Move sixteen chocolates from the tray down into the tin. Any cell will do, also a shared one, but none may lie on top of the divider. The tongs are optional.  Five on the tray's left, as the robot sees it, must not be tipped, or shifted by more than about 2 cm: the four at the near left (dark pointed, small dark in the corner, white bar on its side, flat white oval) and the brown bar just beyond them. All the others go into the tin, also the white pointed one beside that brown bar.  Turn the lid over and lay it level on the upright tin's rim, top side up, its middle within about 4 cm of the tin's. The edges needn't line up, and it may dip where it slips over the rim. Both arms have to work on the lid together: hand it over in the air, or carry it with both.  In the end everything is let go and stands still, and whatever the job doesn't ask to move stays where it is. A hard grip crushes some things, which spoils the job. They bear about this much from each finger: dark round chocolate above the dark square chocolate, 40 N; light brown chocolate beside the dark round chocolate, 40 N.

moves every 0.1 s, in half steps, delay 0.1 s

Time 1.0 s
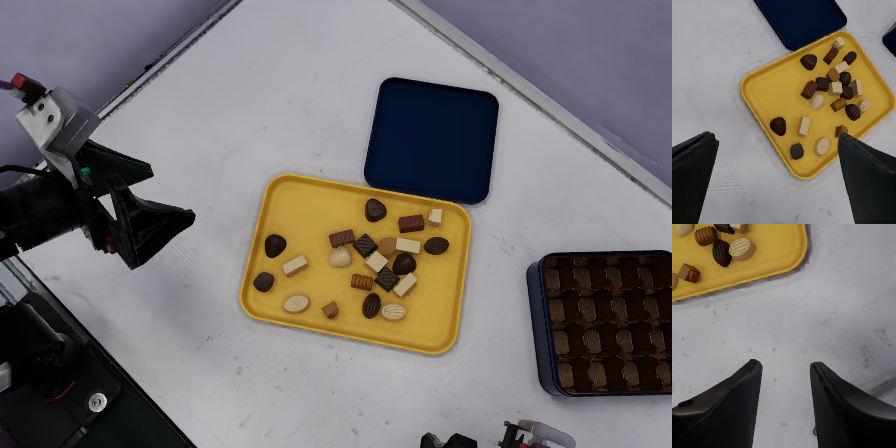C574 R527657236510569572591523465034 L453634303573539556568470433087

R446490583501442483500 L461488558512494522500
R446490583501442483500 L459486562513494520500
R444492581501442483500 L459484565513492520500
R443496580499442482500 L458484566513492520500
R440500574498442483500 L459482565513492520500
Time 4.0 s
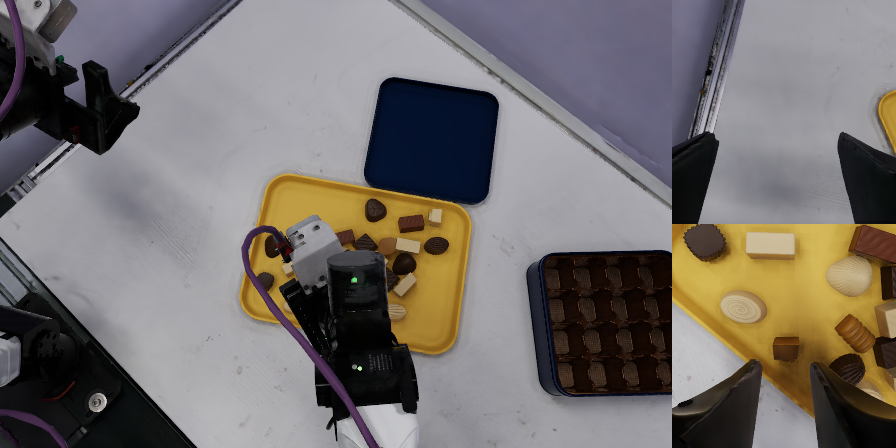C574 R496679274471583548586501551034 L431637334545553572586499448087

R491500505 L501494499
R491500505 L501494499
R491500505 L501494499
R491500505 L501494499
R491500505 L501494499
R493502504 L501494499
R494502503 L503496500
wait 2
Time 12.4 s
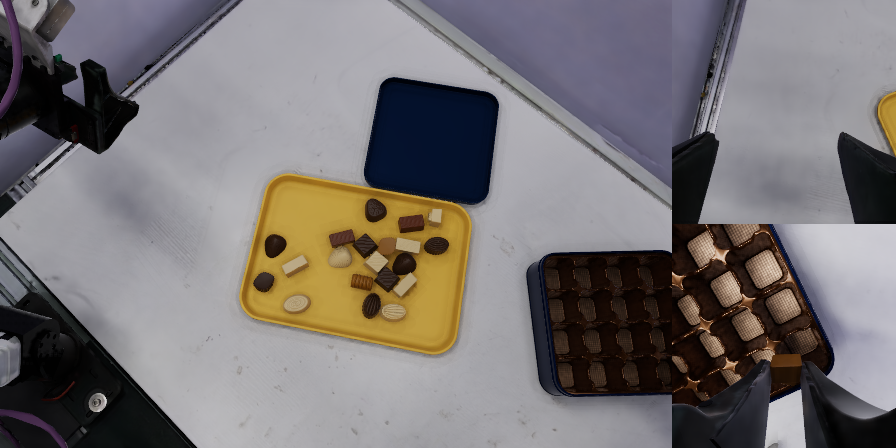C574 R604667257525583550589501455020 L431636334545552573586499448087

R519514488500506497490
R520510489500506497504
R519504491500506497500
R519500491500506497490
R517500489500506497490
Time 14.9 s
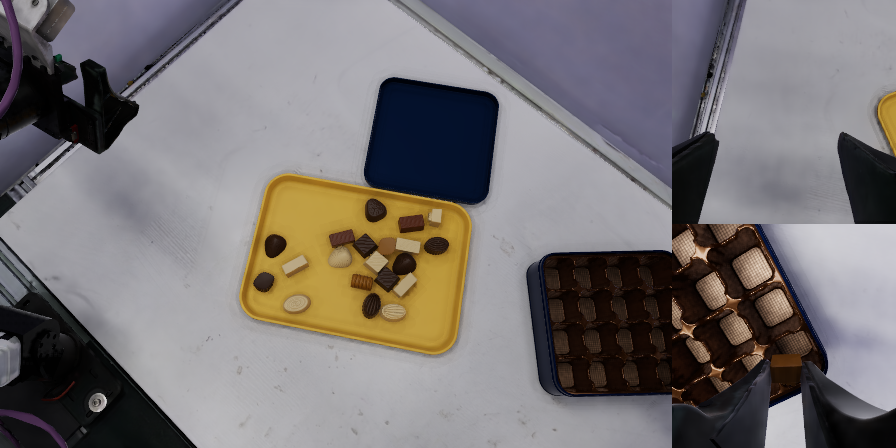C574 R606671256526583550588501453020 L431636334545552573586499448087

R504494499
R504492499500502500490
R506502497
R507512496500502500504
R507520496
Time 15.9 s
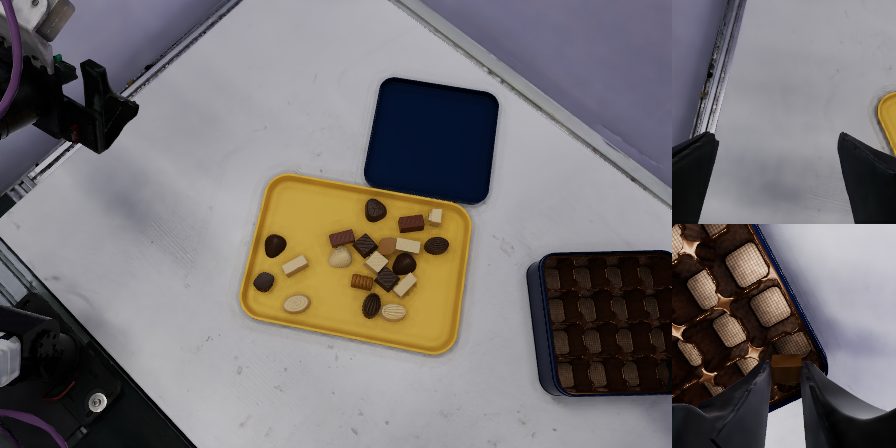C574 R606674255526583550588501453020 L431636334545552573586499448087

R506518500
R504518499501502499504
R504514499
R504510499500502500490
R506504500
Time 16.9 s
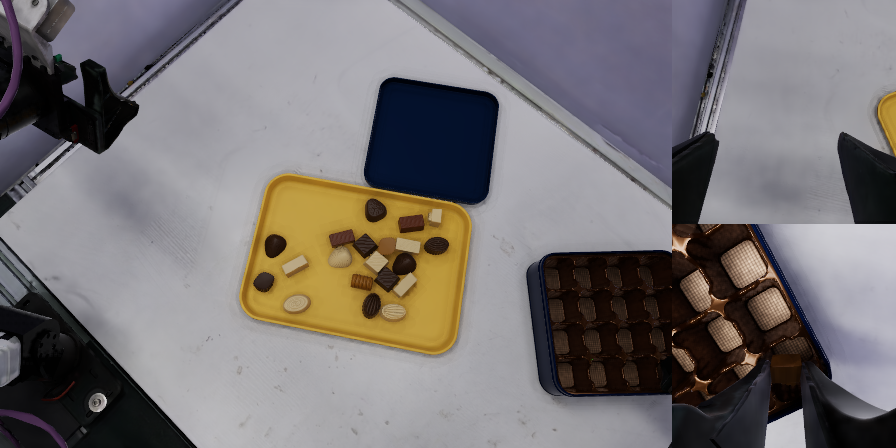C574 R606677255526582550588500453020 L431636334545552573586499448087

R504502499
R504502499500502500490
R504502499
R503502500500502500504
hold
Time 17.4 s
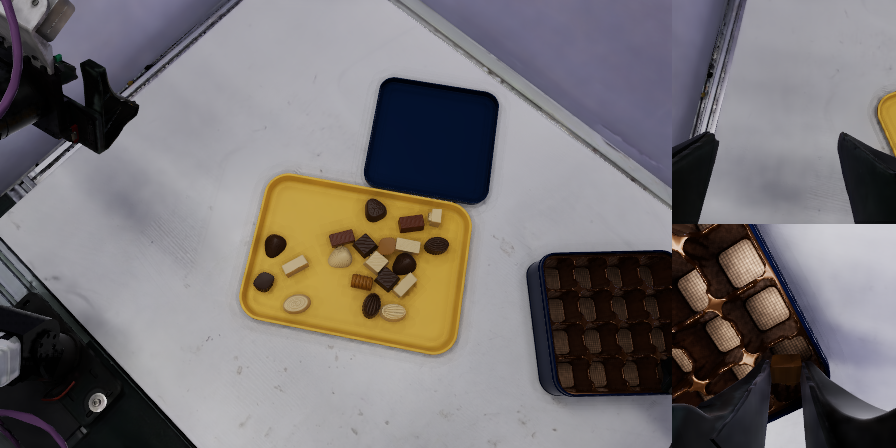C574 R606678255526583550588501453020 L431636334545552573586499448087

R503498503501500499490
hold
R501498501500500497504
hold
R500498500500500500514
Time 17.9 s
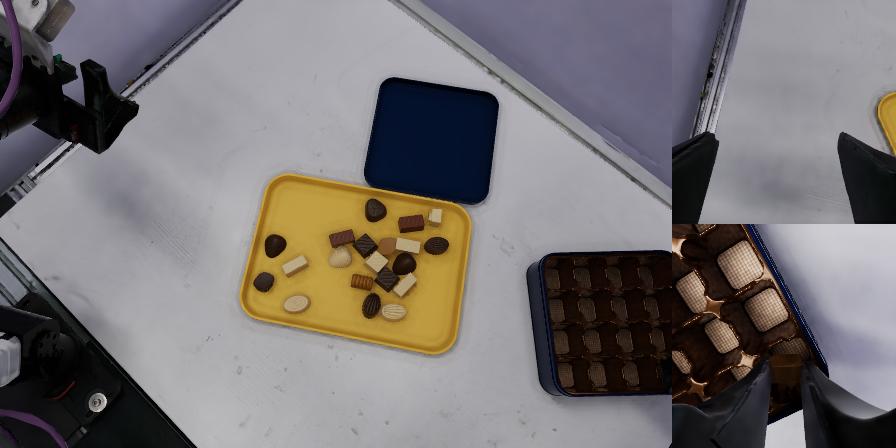C574 R607678255527582550588500452020 L431636334545552573586499448087

R500500500500500500506
hold
R499500501500500500495
hold
hold
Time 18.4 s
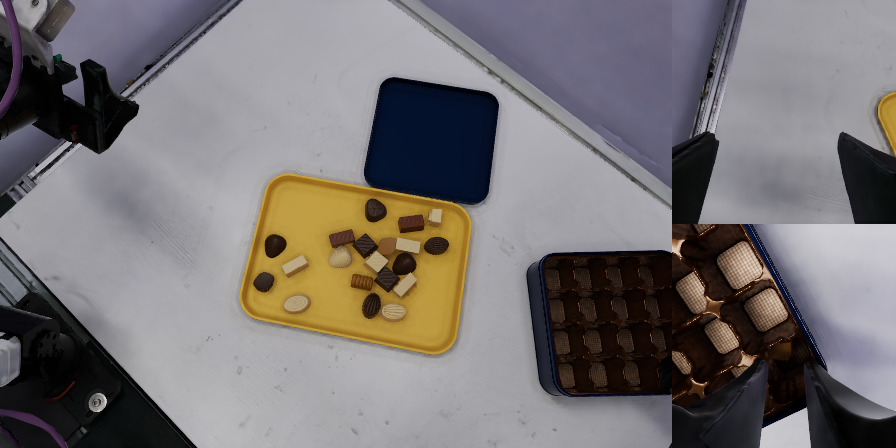C574 R607678255527582550588500452026 L431636334545552573586499448087

hold
R501470501504500496500
R503440503509500492500
R503410503512500486500
R503382506516500482500
R493360510516500482500
R482348513516500485500
R457368521512494489500
R434392529507490493500
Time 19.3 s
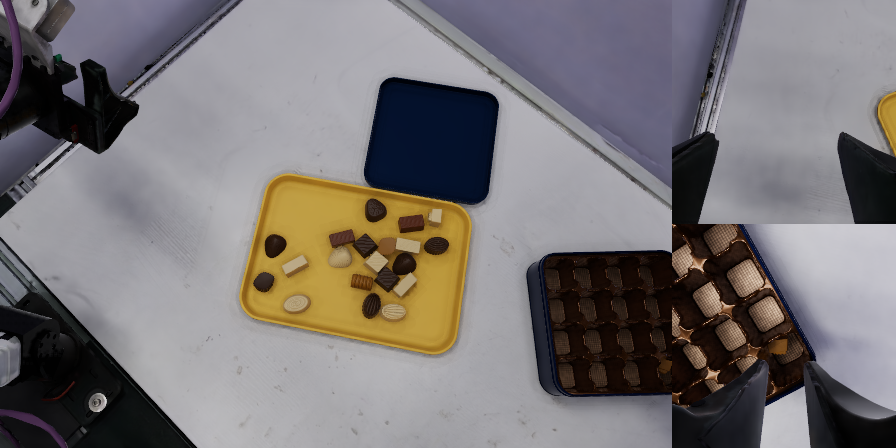C574 R608666256532578554587498451025 L431636334545552573586499448087

R407424535503482497513
R394442541501476499513
R395450537503472497510
R397456530504470499500
R397462527503468500500
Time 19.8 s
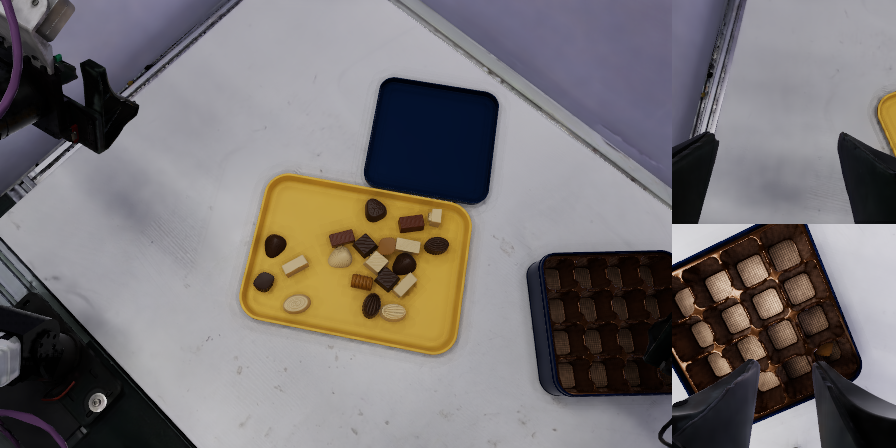C574 R594659264527577558592497461038 L431636334545552573586499448087

R397462530504464499500
R394462535504460499500
R390464531504458499500
R390462531504456499500
R390464528504454499500
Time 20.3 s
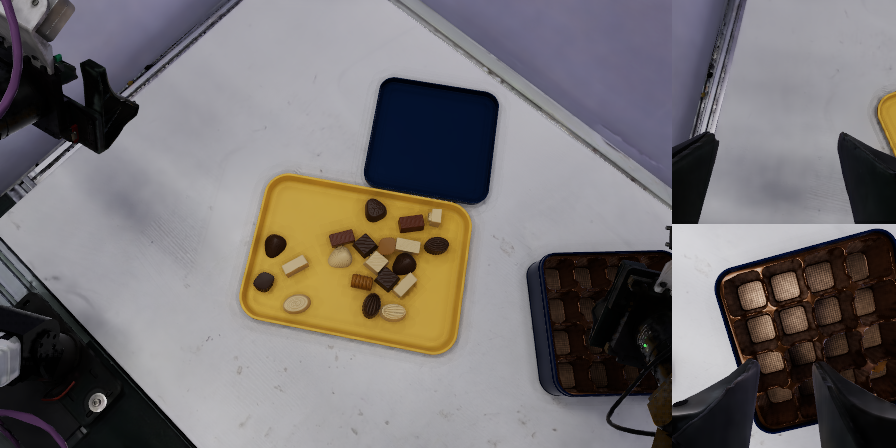C574 R579659271515577562598498478038 L431636334545552573586499448087

R390464528503454500500
R390466528503452500500
R391468530504452499500
R393470534506450500500
R395478537506450500500
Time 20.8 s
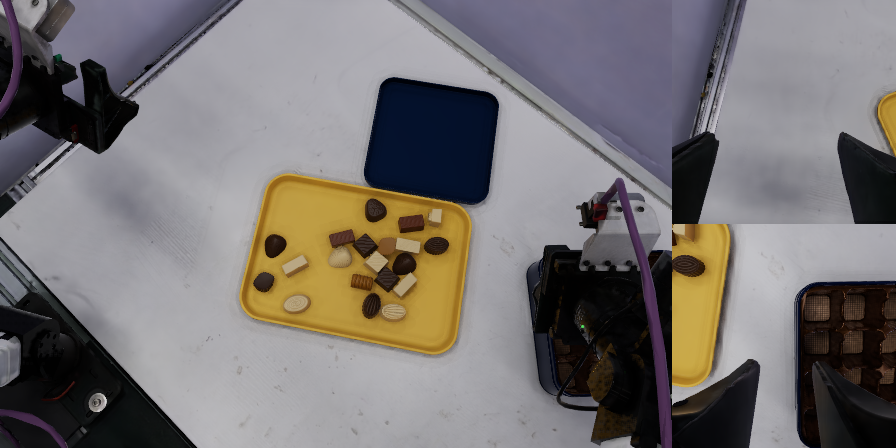C574 R562659277500577563600499502038 L431636334545552573586499448087

R397488536504450502500
R397504536501450501500
R395518531499452501500
R394520530497452503500
R394516530500452503500
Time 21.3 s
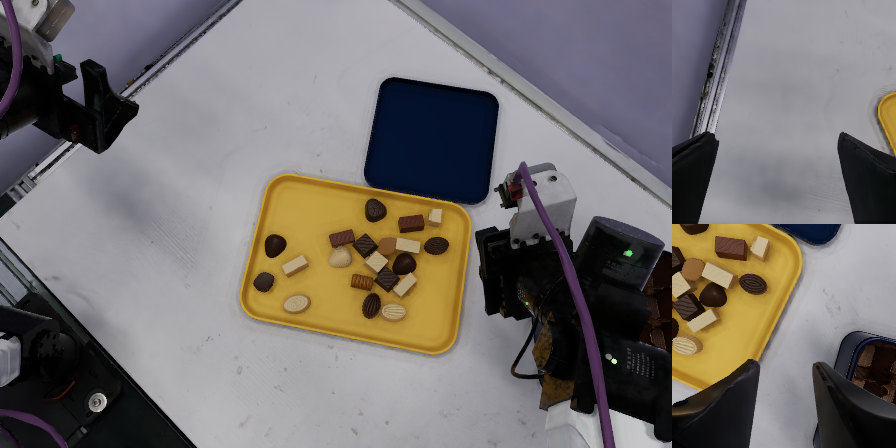C574 R546660285484576563596498527038 L431636334545552573586499448087

R395512531500454503500
R397512530501454504500
R396512528500456503500
R396514526500456503500
R397516524498458504500
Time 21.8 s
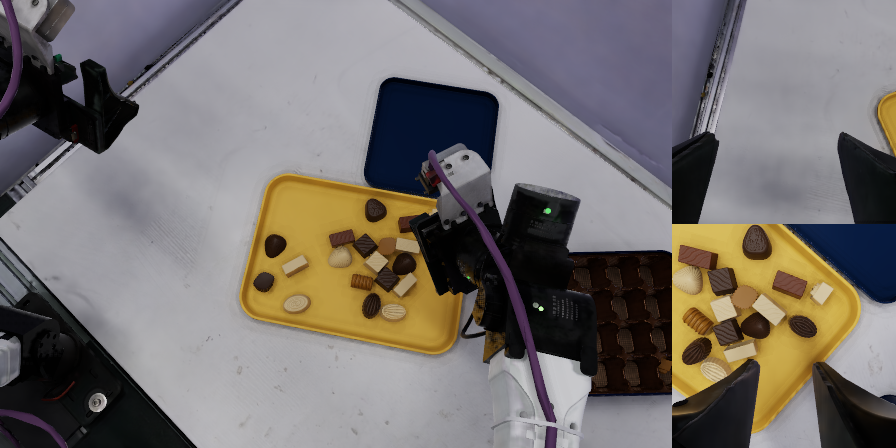C574 R530665292470576557588499548038 L431636334545552573586499448087

R396516523498460504500
R402518520501464507500
R406520513504466510500
R429510506502474509500
R442508508504480507500
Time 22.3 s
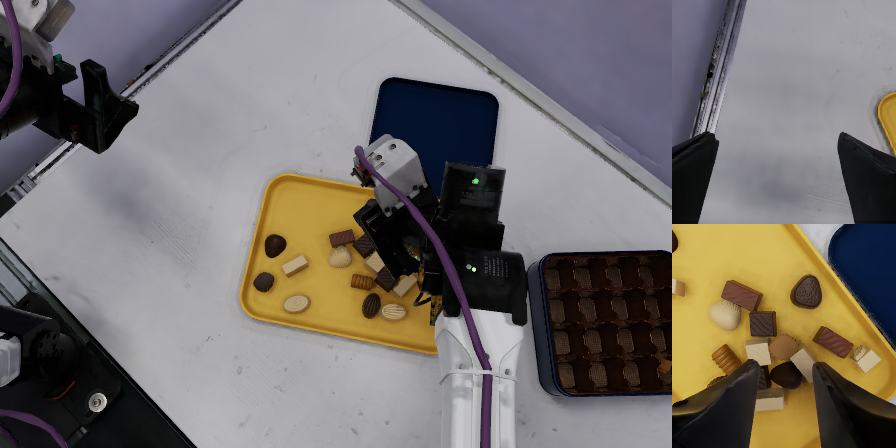C574 R515671298459576550577500563038 L431636334545552573586499448087

R451508512505484506500
R459504511506486503500
R459508511504486502500
R461508508503488503500
R467504509504490502500
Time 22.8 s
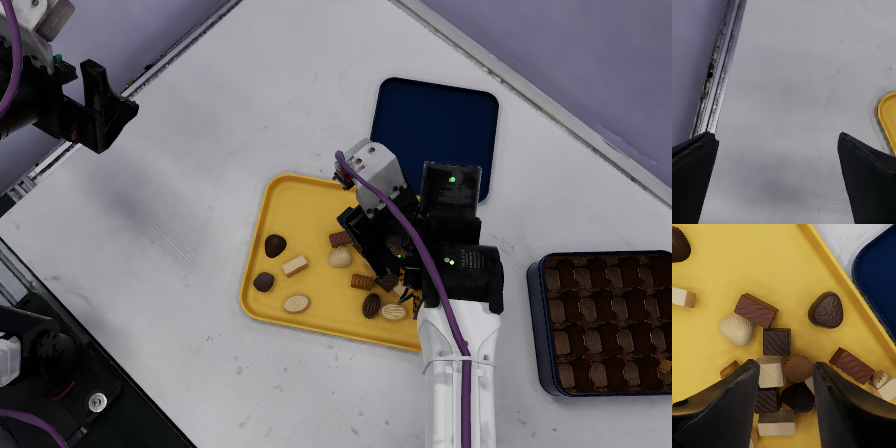C574 R511676299456576548575501566038 L431636334545552573586499448087

R471502507503490500500
R474500507503492500500
R476502506503492500500
R476506503501492499500
R479504503503492500500
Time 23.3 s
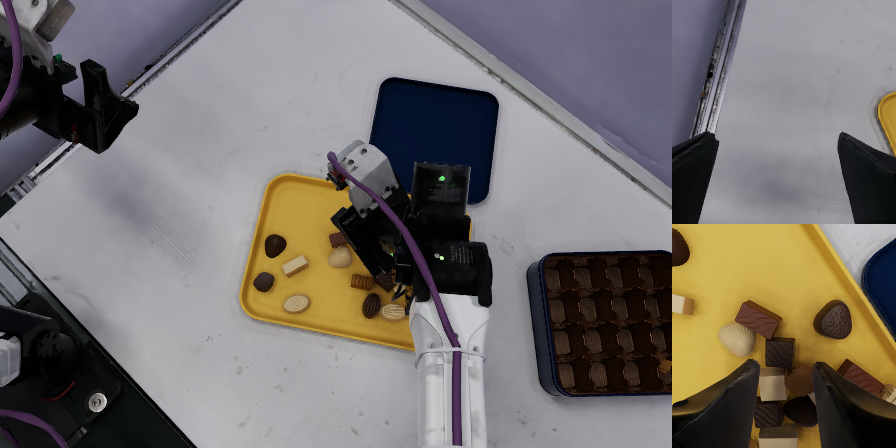C574 R509679300455576547574502567038 L431636334545552573586499448087

R480504502503492500500
R482506501503494500500
R483506499501494499500
R480508496500494500500
R482504495500494500500
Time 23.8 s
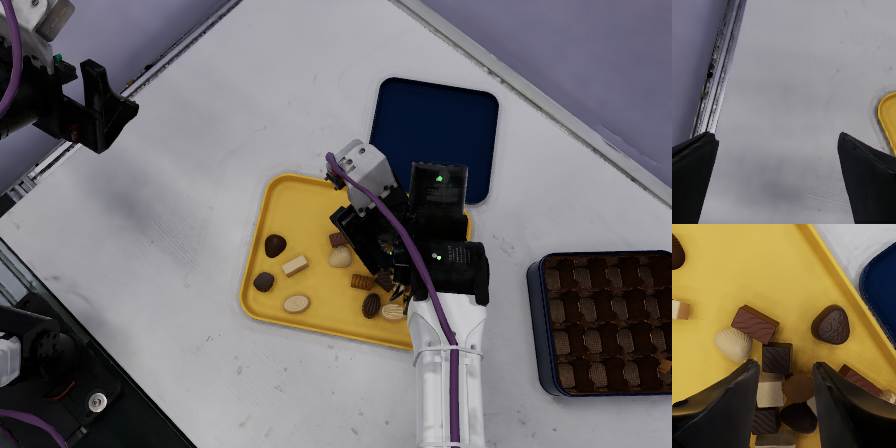C574 R509679301456576548574501567038 L431636334545552573586499448087

R480504494500492500500
R480504494499492501500
R480504494497492500500
R480504494497492500500
R480502494499492501500
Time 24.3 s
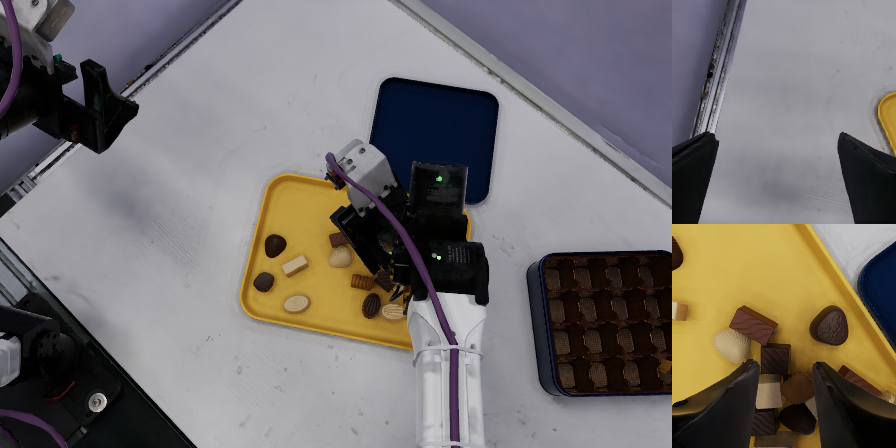C574 R509680301456576548574501567038 L431636334545552573586499448087

R480496494500492500500
R480492494500492500500
R480492494500492500500
R480492494500492500500
R480492494500492500500
R480492494500494500500
R483492494500494500500
R486492494
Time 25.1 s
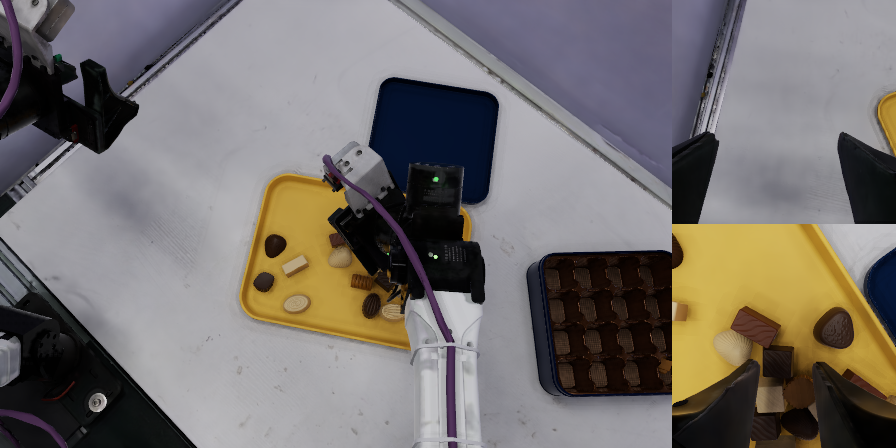C574 R508681301455576547573501568038 L431636334545552573586499448087

R492492494
R495492494
R495492494
R495492494
R495492494
R495492494
R495492494
R495492494
R495492494
R496492496
R496492496
R497490497
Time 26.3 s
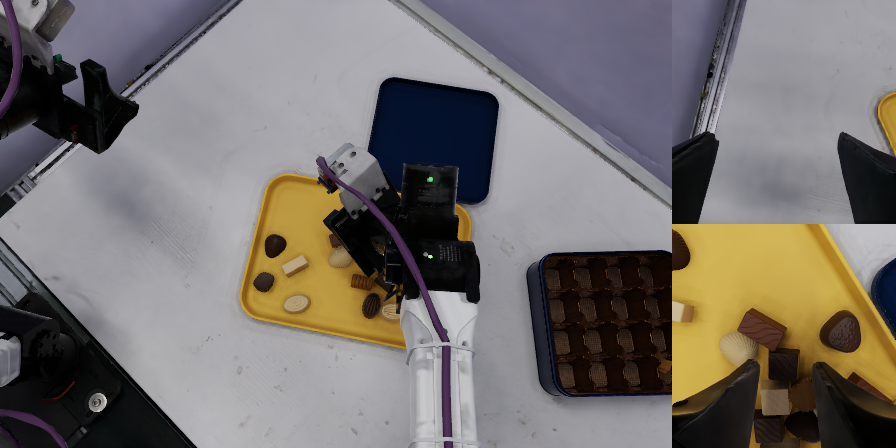C574 R507681300455576546572501569038 L431636334545552573586499448087

R497490500
R497490500
R497494500
R499498499
R499504499
R499508499
R500508503
R500504508507500502500
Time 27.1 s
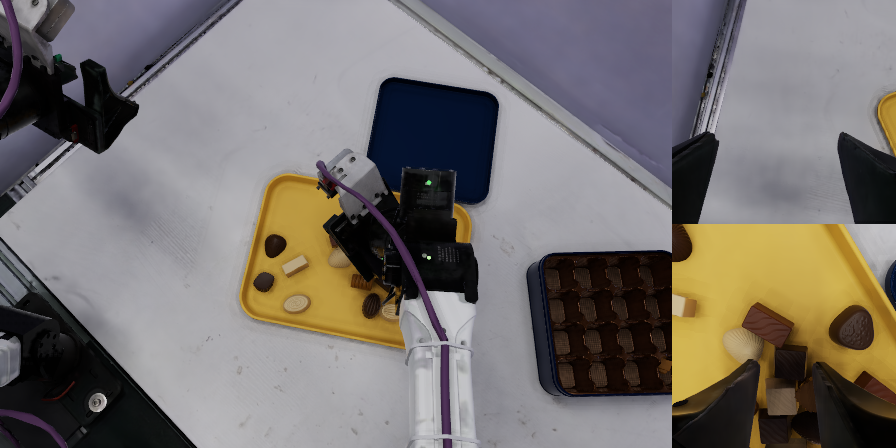C574 R507684299455578544572503569038 L431636334545552573586499448087

R500502511507500502500
R500504511507500502500
R500502511508500500500
R498506510507500502500
R500506508507500502500
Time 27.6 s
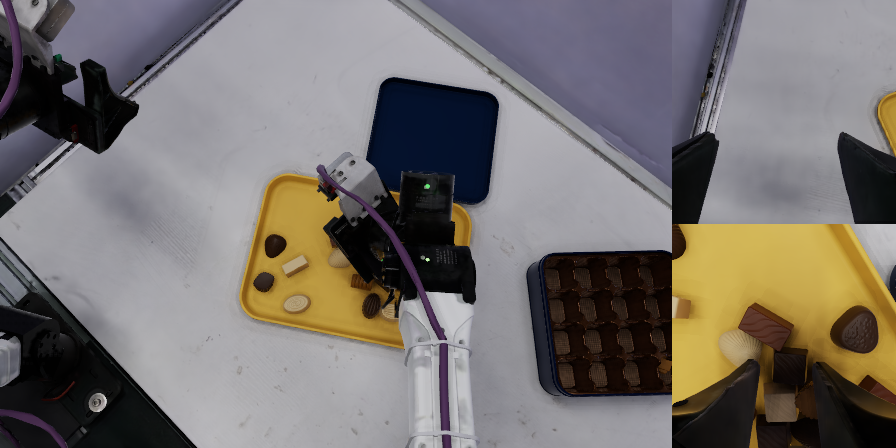C574 R507686298455578544572503569038 L431636334545552573586499448087

R500500511507500502500
R500498511507500502500
R500498508507500502500
R500498508
R501498507
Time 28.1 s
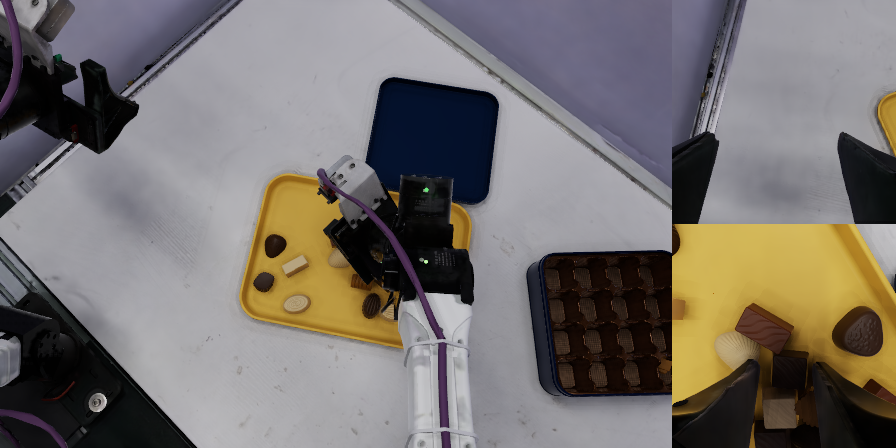C574 R507688299455577545572502569038 L431636334545552573586499448087

R500490508
R500492508
R500492508
R500492508
R500492508
R500492508
R500492508
R500492506
R500492503
